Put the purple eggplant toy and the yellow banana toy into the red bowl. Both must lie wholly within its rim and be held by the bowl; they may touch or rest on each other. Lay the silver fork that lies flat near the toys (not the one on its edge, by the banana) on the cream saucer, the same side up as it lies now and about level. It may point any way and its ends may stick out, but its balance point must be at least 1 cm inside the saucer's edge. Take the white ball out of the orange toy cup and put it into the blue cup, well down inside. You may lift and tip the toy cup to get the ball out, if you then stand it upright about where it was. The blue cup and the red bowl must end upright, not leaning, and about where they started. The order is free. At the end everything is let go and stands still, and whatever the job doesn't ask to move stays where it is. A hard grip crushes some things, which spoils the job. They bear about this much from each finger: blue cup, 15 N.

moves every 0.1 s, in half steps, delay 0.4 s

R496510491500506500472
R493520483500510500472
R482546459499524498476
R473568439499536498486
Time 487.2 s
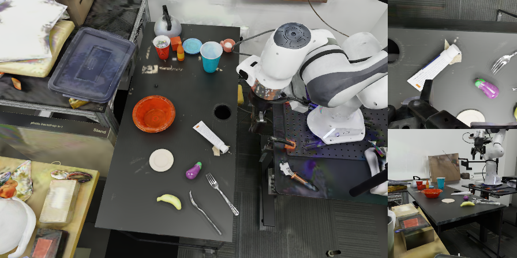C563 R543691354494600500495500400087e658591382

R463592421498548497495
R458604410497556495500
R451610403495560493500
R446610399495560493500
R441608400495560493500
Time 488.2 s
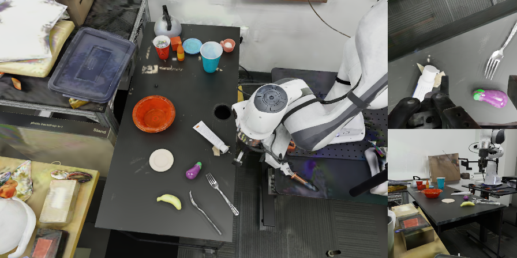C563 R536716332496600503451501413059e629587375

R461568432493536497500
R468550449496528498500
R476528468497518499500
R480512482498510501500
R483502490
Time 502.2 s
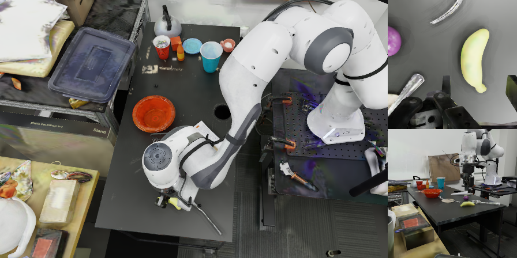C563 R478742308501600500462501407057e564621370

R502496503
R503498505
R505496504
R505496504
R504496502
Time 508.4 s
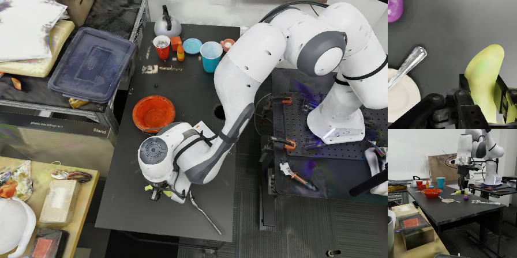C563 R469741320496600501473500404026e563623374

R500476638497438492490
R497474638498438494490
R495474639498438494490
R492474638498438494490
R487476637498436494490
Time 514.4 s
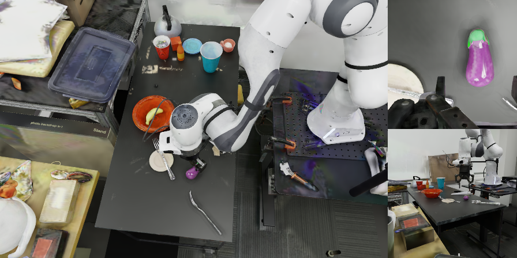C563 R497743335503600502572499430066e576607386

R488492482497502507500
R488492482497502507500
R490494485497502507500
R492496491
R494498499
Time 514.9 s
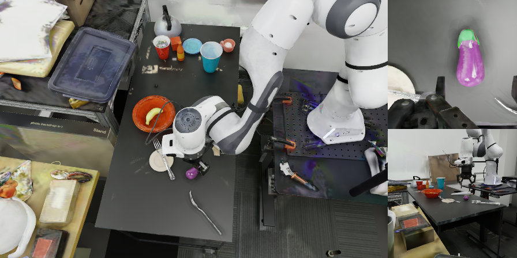C563 R498743334503600502571499430066e576606385

hold
R499502503
hold
hold
hold
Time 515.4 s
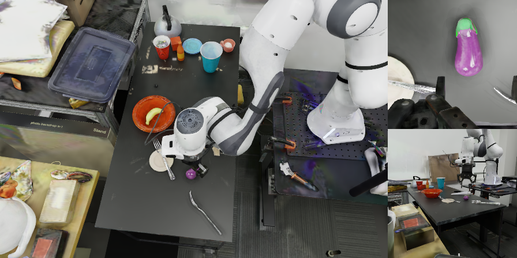C563 R497742332500600501570501429066e576606385

hold
hold
hold
R500516500499498498500
R500532500
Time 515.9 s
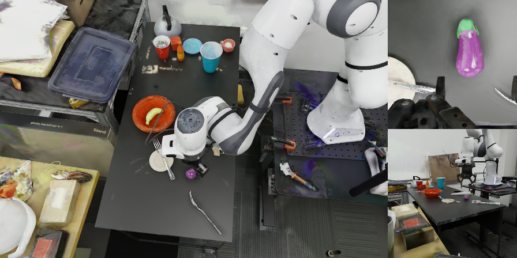C563 R497742333500600501570501429066e576607385

R499566503499494498500
R498598501499492498500
R497612499499494498500
R497614495499494498500
R493590493
R487566492
R481540494
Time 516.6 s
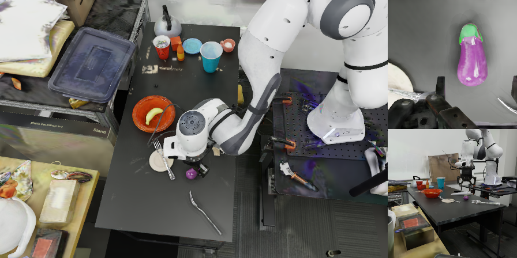C563 R498750334499600500573501432066e573610385

R479524495
R479514495
R482512495
R485512496503500501460
R489514498503500501460
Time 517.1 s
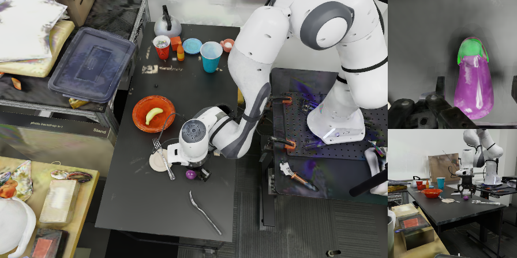C563 R499761334500600499574499433066e567616385

R493512497502500499460
R497508499502500499460
R498502501502500499460
R502500503502500499465
R503500505502500499465
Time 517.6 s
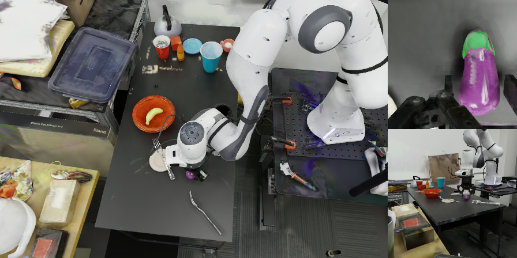C563 R497763333500600500574500433043e566617384

R505500504502500499465
R505500504
R505500504
R505500504
R505500504
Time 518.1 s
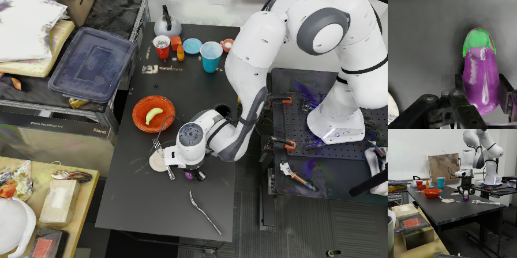C563 R496763333499600500574501433035e566618383

R505500504
R505500504
R505500504
R504500502
R504500502
R504500502
R504500502
R504500502
R504484502
R504466502
R500420507
R495376506497498499490
R470352537497494499490
R450348573496488501490
R426388608496484501490
R412430627496480501490
R405468630493478500490
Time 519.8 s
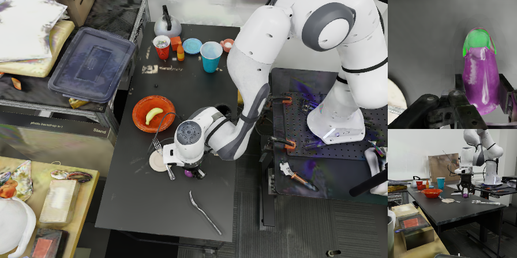C563 R495753334501600502574501433035e569614385

R399486625492478498490
R390496619489476498490
R385498615489476498490
R381508613489476498490
R380518611489478498490
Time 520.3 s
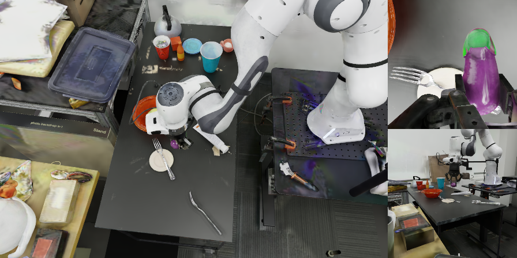C563 R480739360499600505580504440035e573610393

R394552586487480499490
R412582562488484501490
R437598528488488501490
R454600507491490501490
R462574494493492505490
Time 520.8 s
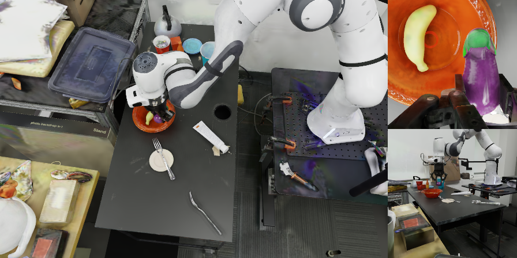C563 R462740386501600506587502450034e566620402

R463550489495494506490
R464522490494494509490
R465502495495494511490
R469494497495494511514
R472492497497494509511
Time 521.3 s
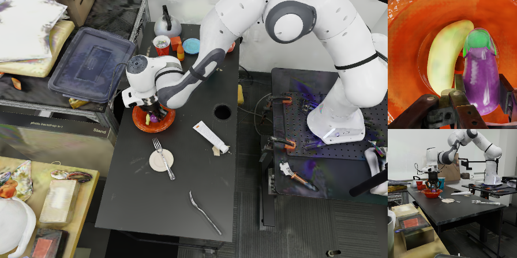C563 R458758390504600502588497452034e559633405

R473492496497494509511
R473494496497494509505
R479496497497496507500
R486498497498498504500
R493500497
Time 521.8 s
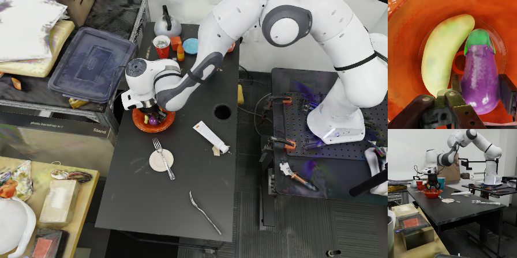C563 R457759390503600502588498453046e558635405

R497502495
R499502496
hold
hold
hold
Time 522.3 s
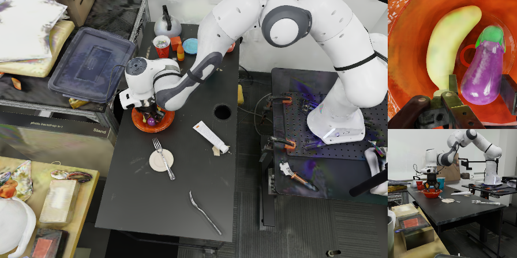C563 R454758390500600501589501455046e558636405

hold
hold
hold
hold
hold
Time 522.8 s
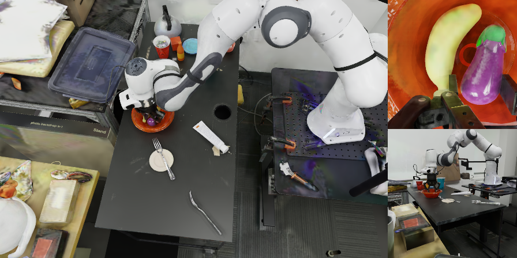C563 R454759390500600501589501455046e558636405

R503480501
R503460501
R510412510500500500540
R522368519500502500540
R558350553497508499538
R595350583496512498529
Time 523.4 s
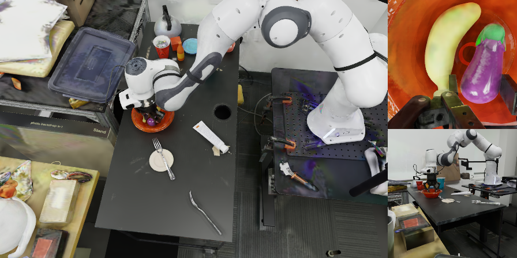C563 R453758390500600500589500454046e559634405

R632376616493518497520
R657402631493520497511
R666426634494522499500
R664438628494522502500
R664450623493520505500
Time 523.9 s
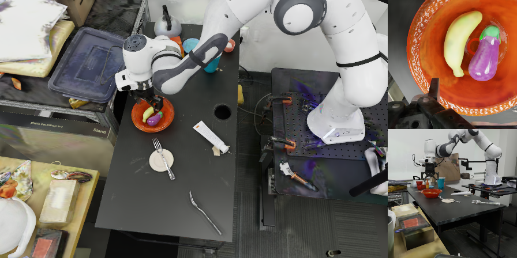C563 R455736399496600497586502449086e567622408

R661456620493520505500
R660468621495520506500
R658476622496520505500
R654486620497520507500
R651494619496518508500
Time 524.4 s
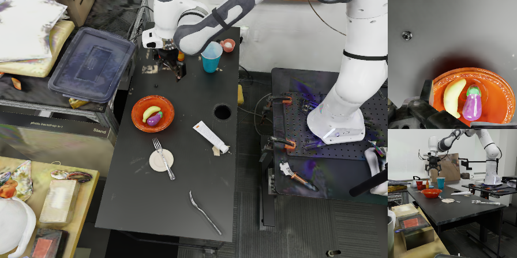C563 R478724427493599490577499436088e587605414

R647500620496518508500
R645502621496518508500
R644502622497518507500
R640502620496518508500
R636502618496518508500
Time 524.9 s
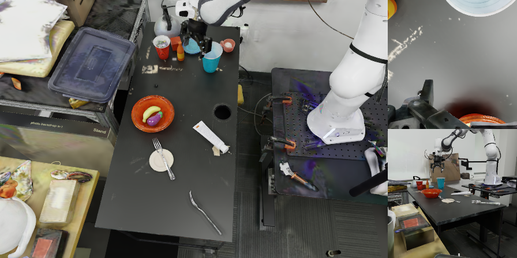C563 R500722451486598487568499427088e601598415

R632502616496518508500
R618502599495516506500
R602502583493514505500
R572502553492508503500
R546500532492504503500
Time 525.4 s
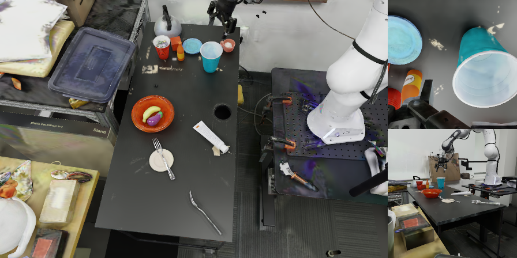C563 R527723482477596486556501417088e610596418

R521502510493500500500
R508502494493498500500
R503502486493498500500
R502502484494496499500
R503502483494496499500
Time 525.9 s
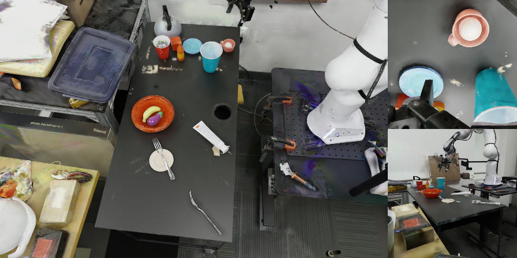C563 R541723497473595488549503413088e614596421

R504502485494496499500
R503502486494498499500
R502500492
R502500496
hold
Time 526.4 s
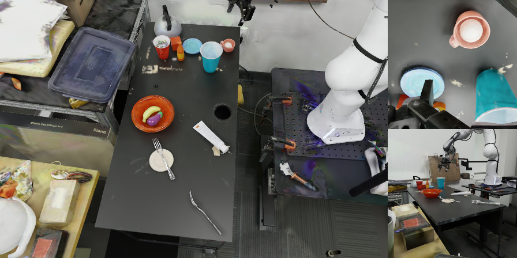C563 R541723496473595486550502413088e615596422

hold
hold
hold
hold
R500510500498502504500
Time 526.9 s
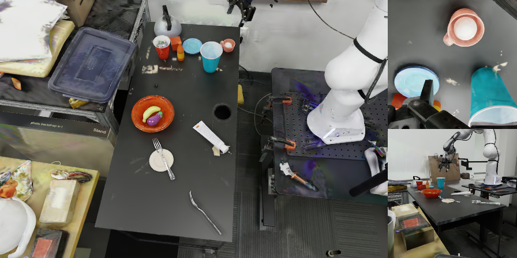C563 R541723495473595484550500413088e615596422

R498518501496504508500
R496542501489512520500
R494562502484518530500
R496584505484524540500
R498600508484528545500
R499608506486528543500
R498610504488528542500
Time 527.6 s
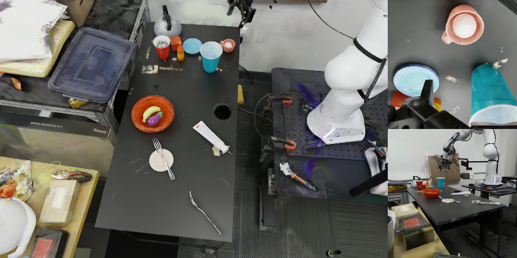C563 R540726494465592480547499412088e616599426

R492610503493522532500
R488608501496516522500
R485596503498510511500
R481584504501508504500
R485564506503506501500
